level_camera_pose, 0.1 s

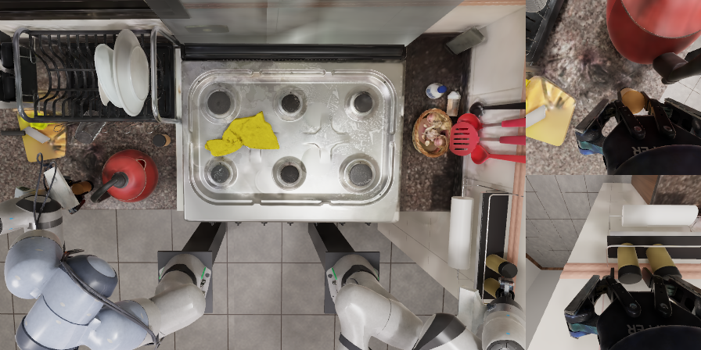R 648 1002 -440, 52 86 0, 0 0 100, 58. L -638 1335 -200, 23 96 13, 49 -1 -87, 42. Camera 1372, 0 99 -11, 100 0 0
R662750140552586500500500600058 L340834200523596513549499413042

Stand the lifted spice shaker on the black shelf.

R660747140551586500500500600058 L340827200523596512548499412002
